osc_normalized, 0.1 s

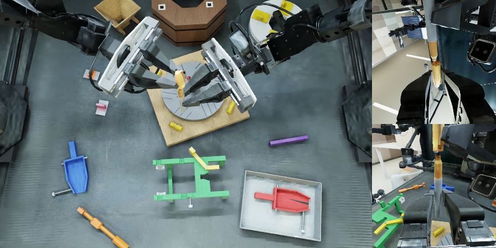R -4 -3 166, -51 86 2, 86 51 0, 11. L -3 13 245, -52 -85 8, 86 -51 9, 12. Camera -247 -8 722, 33 1 -94, 0 -100 0

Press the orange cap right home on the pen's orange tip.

[0.000, 0.000, -0.002, 0.000, 0.000, 0.000, 1.00, 0.001, -0.001, -0.016, 0.000, -0.005, -0.001, 1.00]
